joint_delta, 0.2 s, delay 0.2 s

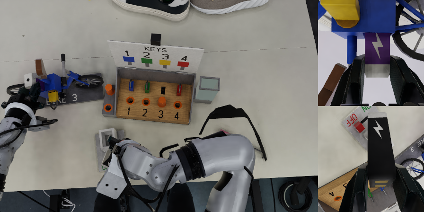R joints -98 -39 66 -37 3 46 74, 215 45 154, 23 31 -92, 40 84 38, 26. L joints -35 78 -34 9 78 -18 -12, 397 283 113, 87 -4 -48, -10 96 -27, 26. Camera 133 -46 835, 27 -1 -96, -3 -100 0

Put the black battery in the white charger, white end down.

R367586615616449371507474 L500499497500500498500474
